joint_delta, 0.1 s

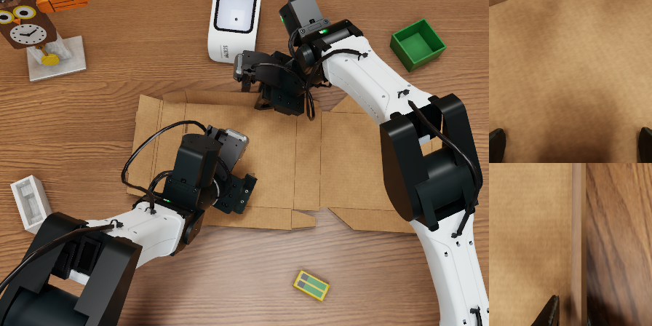R joints 23 143 114 -46 -32 -58, 454 39 23, -1 57 -82, 100 -7 -5, 14. L joints -23 98 31 16 4 6, 330 97 16, 56 -32 -77, -48 -88 2, 83. Camera 35 39 905, 32 3 -95, -1 -100 -4

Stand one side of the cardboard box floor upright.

R504479498498496504499 L501504498493498506499
